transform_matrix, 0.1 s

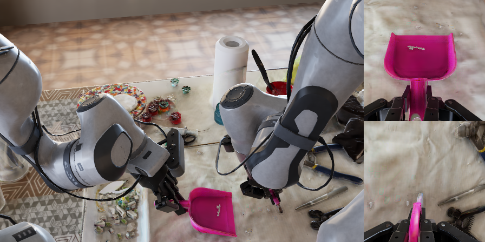R 334 -260 54, 4 -35 -93, 5 -93 36, 11. L 357 -35 43, -11 -49 -87, -99 17 3, 27. Camera -349 82 887, 76 -13 -63, -17 -99 0
right matrix: 0.998 0.048 0.044 0.334 0.060 -0.933 -0.355 -0.260 0.024 0.357 -0.934 0.054; gripper: 0.011
left matrix: -0.133 -0.985 -0.106 0.357 -0.857 0.168 -0.487 -0.035 0.497 0.027 -0.867 0.043; gripper: 0.027

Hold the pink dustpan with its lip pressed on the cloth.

right matrix: 0.998 0.030 0.048 0.339 0.045 -0.938 -0.343 -0.254 0.034 0.345 -0.938 0.043; gripper: 0.000
left matrix: -0.142 -0.986 -0.092 0.362 -0.848 0.169 -0.502 -0.040 0.510 0.007 -0.860 0.040; gripper: 0.000
